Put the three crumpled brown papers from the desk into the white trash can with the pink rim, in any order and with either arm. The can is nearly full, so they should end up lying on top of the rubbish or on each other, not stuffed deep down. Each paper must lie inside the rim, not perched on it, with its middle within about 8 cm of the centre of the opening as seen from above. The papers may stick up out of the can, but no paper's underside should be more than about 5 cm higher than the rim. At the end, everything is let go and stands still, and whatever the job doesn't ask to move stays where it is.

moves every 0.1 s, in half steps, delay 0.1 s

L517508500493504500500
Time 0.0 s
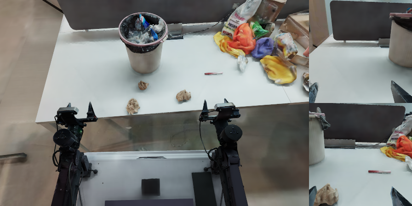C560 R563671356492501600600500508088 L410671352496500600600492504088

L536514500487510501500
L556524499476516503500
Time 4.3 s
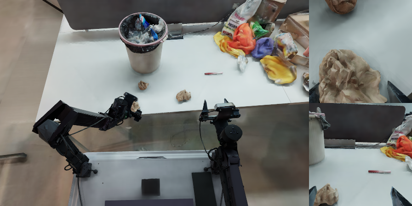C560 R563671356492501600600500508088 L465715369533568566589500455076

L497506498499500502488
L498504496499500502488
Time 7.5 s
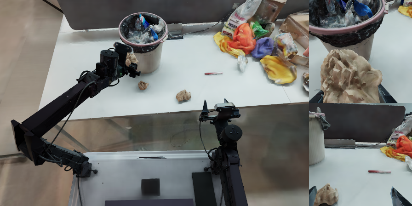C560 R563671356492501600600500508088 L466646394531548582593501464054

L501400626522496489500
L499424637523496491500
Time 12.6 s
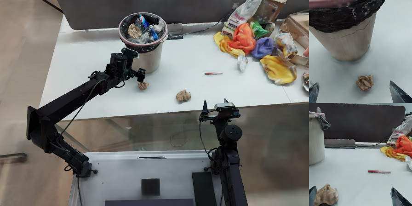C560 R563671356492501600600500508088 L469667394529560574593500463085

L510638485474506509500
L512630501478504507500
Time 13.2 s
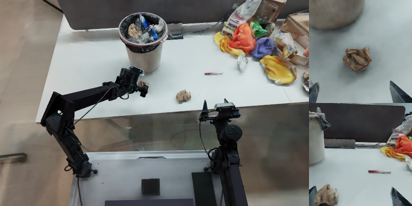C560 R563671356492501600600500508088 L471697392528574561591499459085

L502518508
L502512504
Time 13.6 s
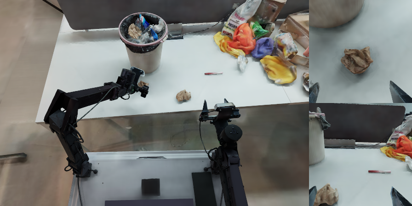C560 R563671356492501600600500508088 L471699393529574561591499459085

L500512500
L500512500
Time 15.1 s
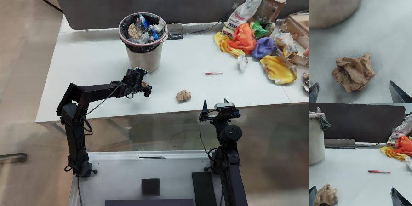C560 R563671356492501600600500508088 L475709400527576559591500458085

L510518528
L508514524
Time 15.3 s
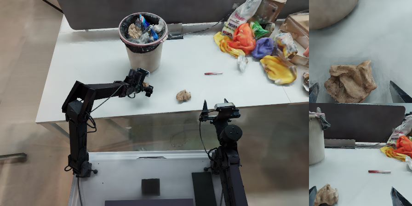C560 R563671356492501600600500508088 L477712402527576559591500458085

L503508517503500499494
L500504510503500499494
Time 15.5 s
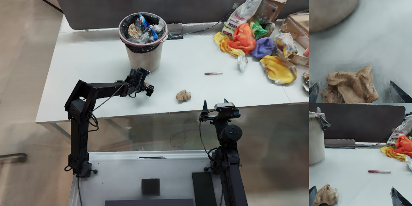C560 R563671356492501600600500508088 L478714404527576559591500458084

L500498507503500499488
L501498506503500499488
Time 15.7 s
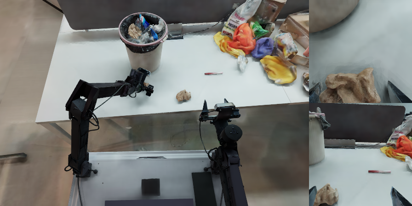C560 R563671356492501600600500508088 L478714404527576559591500458078

L499498504501500498488
L499498502501500498488
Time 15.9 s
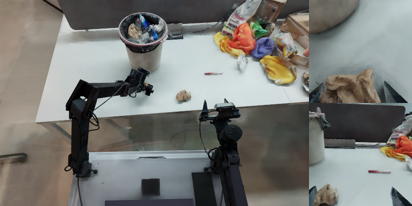C560 R563671356492501600600500508088 L478714404527576559591500458069

L499496502501498498488
L501496503501500498488
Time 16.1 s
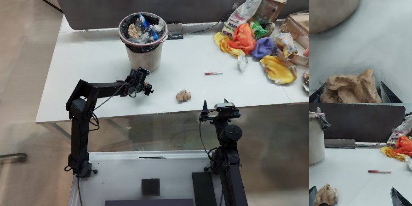C560 R563671356492501600600500508088 L478714405527576559591500458060

L499498502501500498488
L499498502501500498488
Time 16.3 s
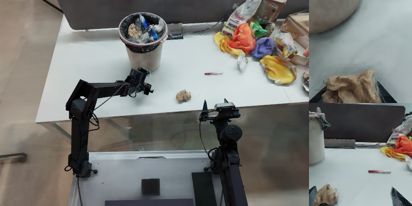C560 R563671356492501600600500508088 L478714405527575560591500458051

L500498500500500500488
L501500498500500500488
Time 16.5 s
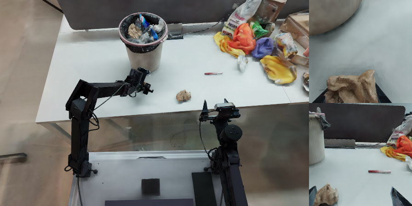C560 R563671356492501600600500508088 L478714405528575560591500458043

L501500498500500500488
L501500498500500500494
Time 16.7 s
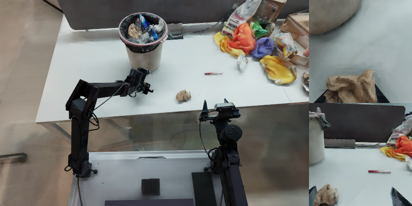C560 R563671356492501600600500508088 L478714405528575560591500458042

L498476496504500498494
L497452493508500496494
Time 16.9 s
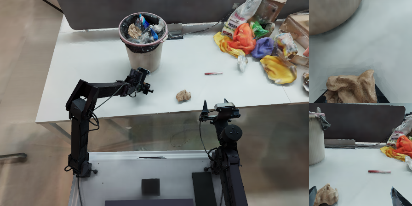C560 R563671356492501600600500508088 L477714405528575560591500458042

L498412492514498493504
L498392489520498492500
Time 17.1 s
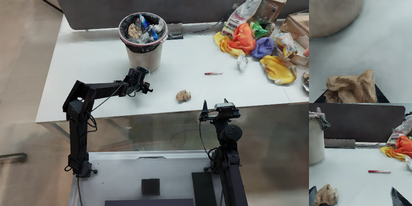C560 R563671356492501600600500508088 L477708404529573562591500458042

L493372488523498491500
L491364489523498491500
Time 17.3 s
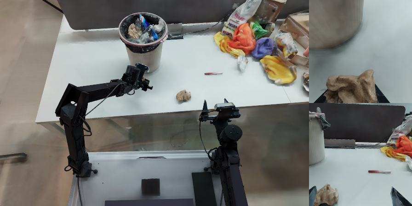C560 R563671356492501600600500508088 L477697403531567567591500458042

L488360489523498491500
L490360490521496490500
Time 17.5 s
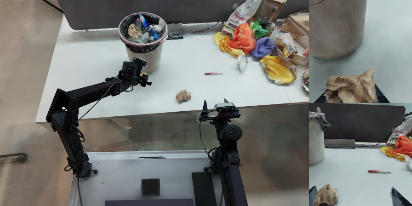C560 R563671356492501600600500508088 L477684402533561572591500458042

L489358495523496491500
L488356497523496491500
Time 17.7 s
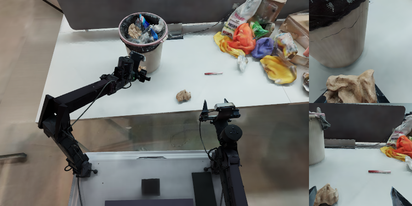C560 R563671356492501600600500508088 L476671401535554576591499459042

L489358509523496491500
L491360520523496491500
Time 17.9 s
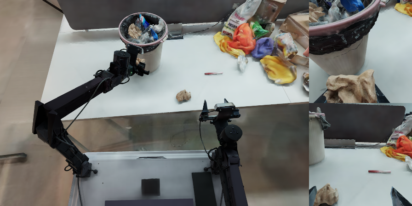C560 R563671356492501600600500508088 L475657402536547581591499460042

L495376557524496492500
L499394584524496492500
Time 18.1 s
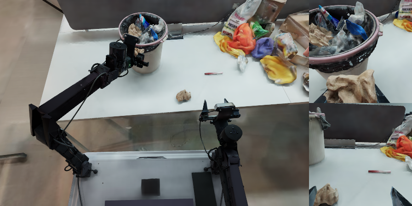C560 R563671356492501600600500508088 L475643405537539584592499460042

L506440615519498493500
L514474630516498494500
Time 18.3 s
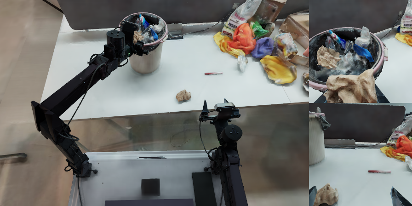C560 R563671356492501600600500508088 L475633414536531588593499462042

L519506636512500496500
L522520636509500497500
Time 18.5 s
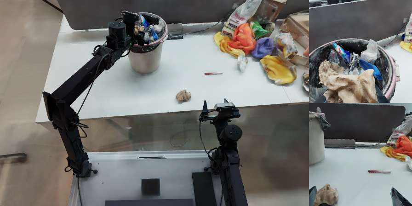C560 R563671356492501600600500508088 L476633427536527589593499463042

L520536617504502501500
L517550596499502502500
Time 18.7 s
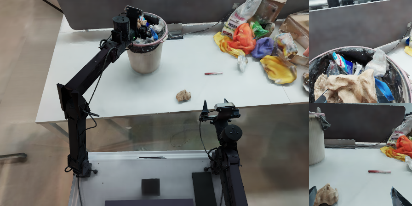C560 R563671356492501600600500508088 L478635440536524590593499463042

L515556563493502503500
L511554541492500504500
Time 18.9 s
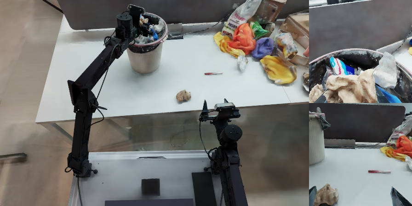C560 R563671356492501600600500508088 L480641448536525590593499463042

L507536522493500503500
L504520512
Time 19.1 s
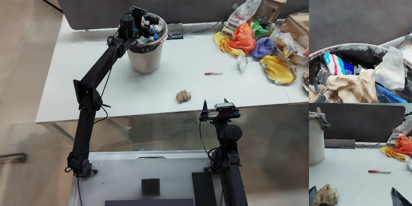C560 R563671356492501600600500508088 L481646451536528589593499463042

L501508506
L499500504
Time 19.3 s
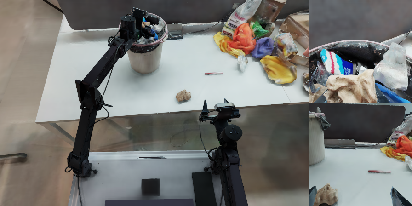C560 R563671356492501600600500508088 L481648452536530589593499463042

L499498504
hold
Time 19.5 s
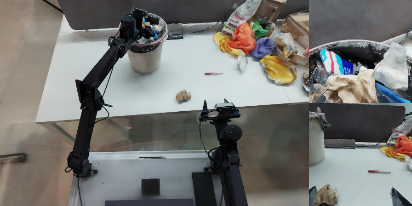C560 R563671356492501600600500508088 L481648452536529589593499463042

hold
hold
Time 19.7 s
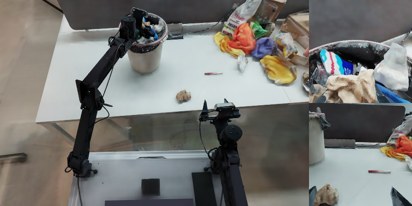C560 R563671356492501600600500508088 L481648452536529589593499463042

L499500502499500502539
L500502500499500502539
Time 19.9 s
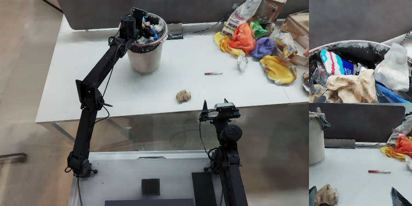C560 R563671356492501600600500508088 L481648453536529589593499463047

L500504500499500502527
L500504500500500500508
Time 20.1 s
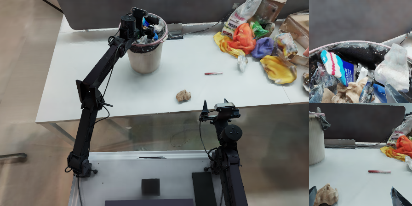C560 R563671356492501600600500508088 L481648453536530589593499463076

L500484483
L499464466503500499500
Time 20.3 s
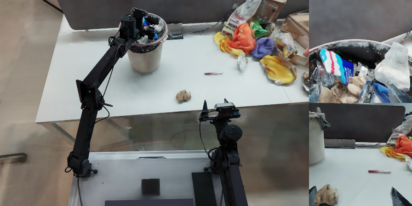C560 R563671356492501600600500508088 L481649453535531588593499463080

L508438431507500497500
L520430407509500497500
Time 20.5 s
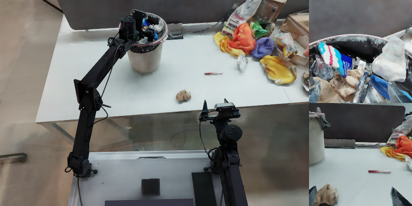C560 R563671356492501600600500508088 L481648448536532588593500463080

L535448384506500499500
L543466372501498498500
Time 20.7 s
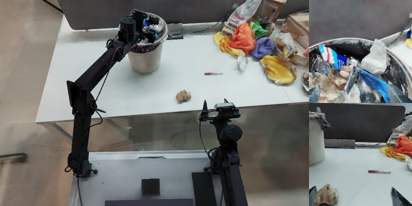C560 R563671356492501600600500508088 L483642439536530588592501462080

L549488367496500499505
L550498369494502501505
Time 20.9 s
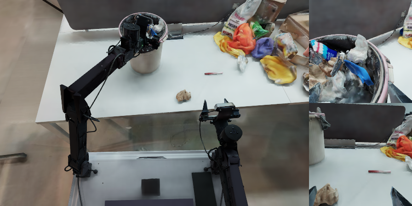C560 R563671356492501600600500508088 L488640426537531587592501461081

L550522377491512503505
L552542383485522504500
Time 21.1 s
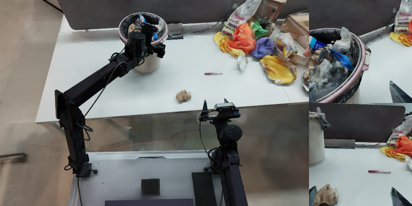C560 R563671356492501600600500508088 L494641413539534585591501458085

L552566402480534508500
L552582412477546513500
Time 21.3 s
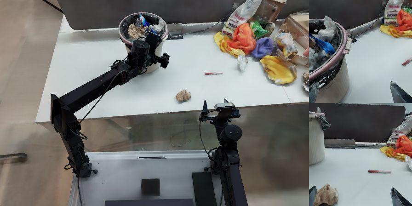C560 R563671356492501600600500508088 L499646403545539580587501451087

L546590432477550516500
L541592446480552518500
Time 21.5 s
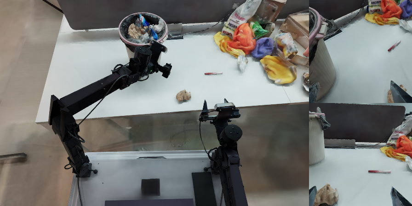C560 R563671356492501600600500508088 L503654395554547570579500439087

L541596458482554519500
L540608462482554524500
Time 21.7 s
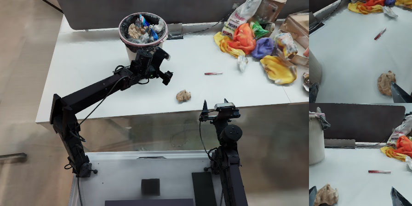C560 R563671356492501600600500508088 L507661391562553557568499427087

L544614464485556526500
L547612466489556524500
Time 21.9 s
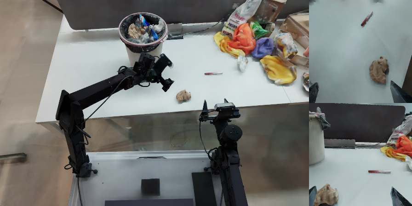C560 R563671356492501600600500508088 L511672388566561543555499417087

L546610475491550520500
L542606480492544519500
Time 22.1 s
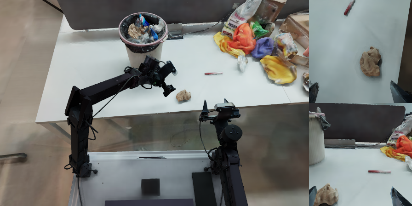C560 R563671356492501600600500508088 L516683385568568530541499409087

L536582486494532515500
L531564490497524512500
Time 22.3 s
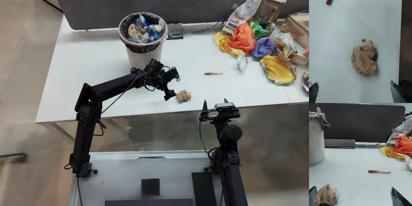C560 R563671356492501600600500508088 L519693385567572520530499404087

L522540493498516506500
L513526495498512503500
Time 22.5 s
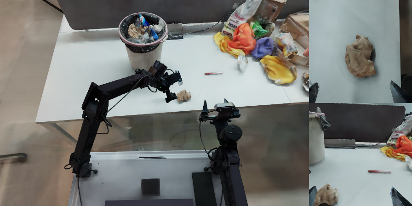C560 R563671356492501600600500508088 L522698384565574515524499403087

L506512494497506501500
L503504495
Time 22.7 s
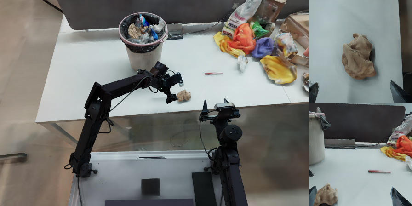C560 R563671356492501600600500508088 L523701384565575513521499402087

L502500494
L502500494
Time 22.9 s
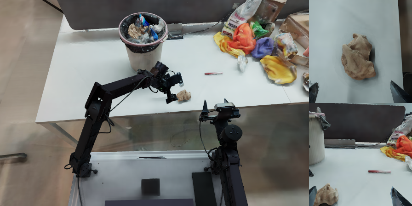C560 R563671356492501600600500508088 L523701384565575513521499402087

L502502494
L501502496
hold
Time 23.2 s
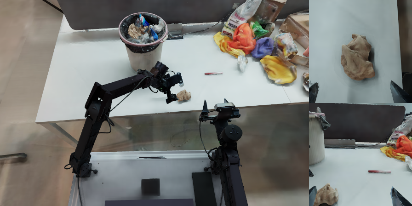C560 R563671356492501600600500508088 L523701384565575513520499402087

hold
hold
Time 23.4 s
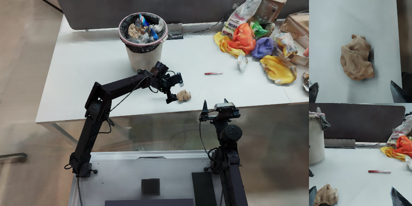C560 R563671356492501600600500508088 L523701384565575512520499402087

L516512498
L529524500
L545540504
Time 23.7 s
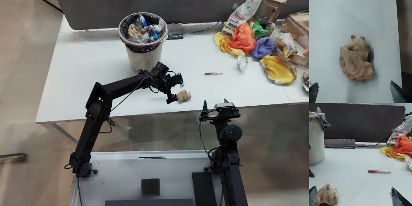C560 R563671356492501600600500508088 L524702383565575511519498402087

L554544513
L549540516
